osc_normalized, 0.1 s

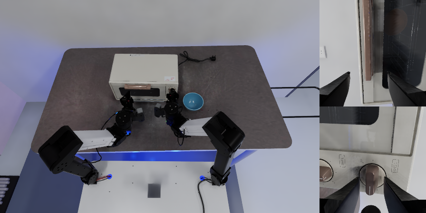R 405 -92 155, 99 -3 -13, 13 1 99, 31. L 359 126 186, 100 -2 -4, -4 1 -100, 50. Camera -128 -34 917, 50 1 -86, 1 -100 -1

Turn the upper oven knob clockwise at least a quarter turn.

[-0.001, -0.002, 0.000, 0.000, 0.000, 0.000, 0.87, 0.000, 0.000, 0.000, 0.000, 0.000, 0.000, -0.15]
